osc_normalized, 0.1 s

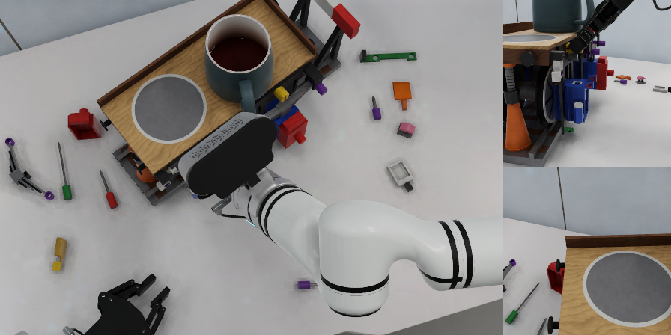R 429 -10 141, 64 26 -72, 38 -93 0, 13. L 301 103 42, 51 -79 -33, -84 -54 0, 20. Camera 166 10 922, 28 -9 -96, -29 -96 0

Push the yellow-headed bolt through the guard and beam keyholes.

[0.000, 0.005, 0.001, 0.000, 0.000, 0.000, 0.09, 0.000, 0.000, 0.000, 0.000, 0.000, 0.000, 0.36]
